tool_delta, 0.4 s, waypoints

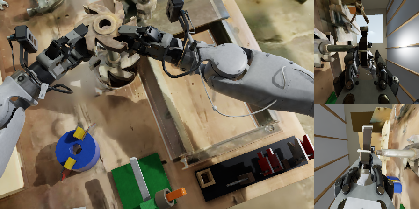R -79 586 370, -94 -9 33, -8 100 2, 18. L -162 578 356, 67 1 74, 1 -100 0, 42. Camera 798, 0 95 32, 100 0 0

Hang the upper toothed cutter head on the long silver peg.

R501494502502500500482 L499487443503499499501
